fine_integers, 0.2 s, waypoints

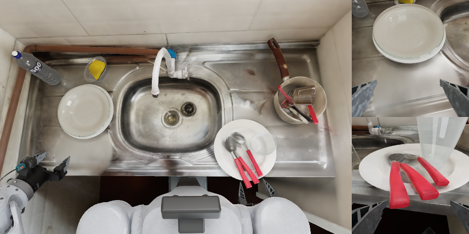R 71 -234 42, 89 11 -43, 12 -99 0, 80. L 172 456 137, 61 -11 -79, -19 -98 0, 83. Camera 150 7 880, 21 4 -98, -1 -100 -5
7073,-23390,4221,-26048,-1595,-16370,7956,17242,45575,13694,29028,-2726,10027,8260

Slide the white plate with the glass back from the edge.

8969,-23297,4037,-25823,-1788,-16535,7932,17268,45556,13707,29027,-2727,10031,8260
